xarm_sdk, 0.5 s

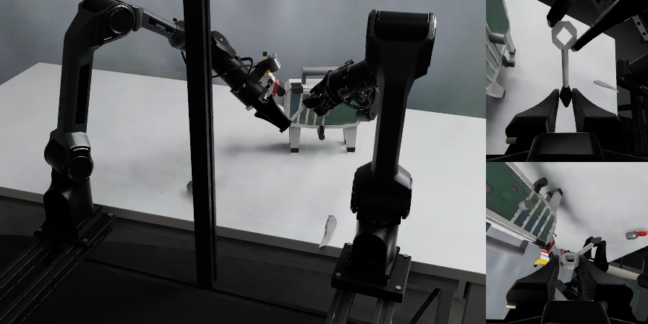R 311 -122 193, 38 72 -58, -92 25 -30, 28. L 287 -62 141, -1 -77 -64, -93 -22 28, 19. Camera -943 -322 740, 84 24 -49, 27 -96 0
right.set_servo_cartesian([311.5, -122.3, 193.2, -152.2, 49.4, -83.3])
right.set_gripper_position(234)
left.set_servo_cartesian([286.7, -62.4, 141.1, 156.5, -45.6, -59.5])
left.set_gripper_position(159)

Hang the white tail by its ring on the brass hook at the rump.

right.set_servo_cartesian([311.2, -122.0, 193.1, -152.2, 49.4, -83.4])
right.set_gripper_position(0)
left.set_servo_cartesian([287.0, -62.4, 141.2, 156.5, -45.6, -59.4])
left.set_gripper_position(251)
